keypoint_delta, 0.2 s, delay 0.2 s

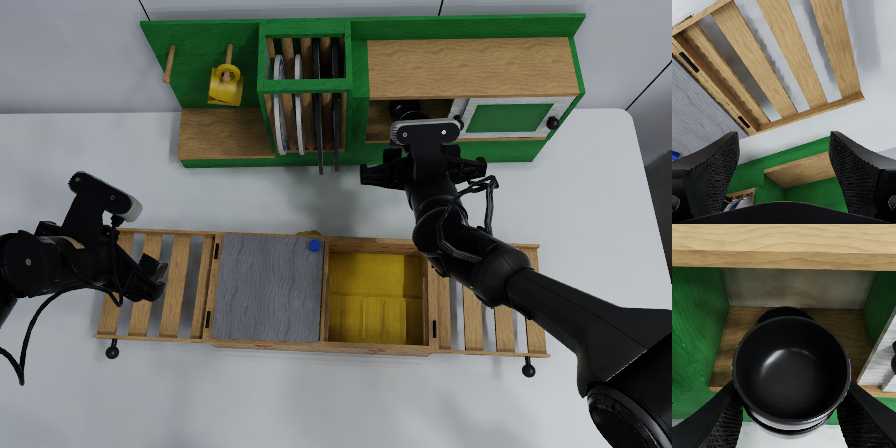R 108 655 364, -6 50 86, 100 0 7, 50. L -259 638 191, 18 93 33, -88 0 47, 70. Camera 799, 0 94 35, 100 0 0

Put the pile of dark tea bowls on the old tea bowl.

R498499515505499501496499501 L500500500505501498497500502
